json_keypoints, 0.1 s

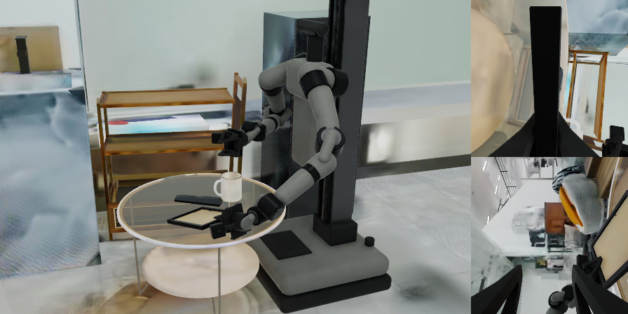R 356 12 207, 83 55 0, 0 0 -100, 44. L 452 260 54, 44 -86 -26, 10 -24 96, 13. Camera 918 1698 822, -32 -88 -34, -94 34 0
{"right": {"points": [256.3, -54.0, 207.0, 356.3, 12.4, 239.1, 356.2, 12.6, 174.8]}, "left": {"points": [399.6, 362.9, 86.0, 453.9, 255.7, 70.4, 450.5, 263.8, 38.2]}}

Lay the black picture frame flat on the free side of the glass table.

{"right": {"points": [256.3, -54.0, 207.2, 356.4, 12.4, 238.9, 356.2, 12.4, 175.1]}, "left": {"points": [401.1, 362.5, 87.8, 454.4, 256.7, 66.0, 452.4, 261.6, 46.7]}}
